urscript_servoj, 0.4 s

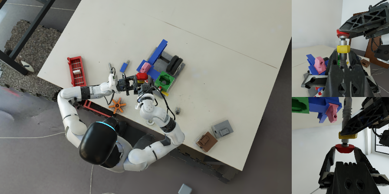R joints -73 -49 24 -20 -52 -40 64, 336 -14 312, 79 51 -34, -45 86 24, 54. L joints -59 56 -75 -10 -80 -35 -6, 330 -7 264, 52 -79 33, -85 -51 11, 29. Camera 27 -169 1398, 21 9 -97, 41 -91 0
servoj([-1.2795, -0.8534, 0.4256, -0.3577, -0.9020, -0.7021, 1.1178]) # right
rq_move(92) # right
servoj([-1.0368, 0.9806, -1.3018, -0.1697, -1.3964, -0.6132, -0.1010]) # left
rq_move(168) # left

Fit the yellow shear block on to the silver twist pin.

servoj([-1.2369, -0.8466, 0.4497, -0.3872, -0.9160, -0.7057, 1.1114]) # right
rq_move(214) # right
servoj([-1.0464, 0.9789, -1.2785, -0.1783, -1.3935, -0.6277, -0.0929]) # left
rq_move(255) # left
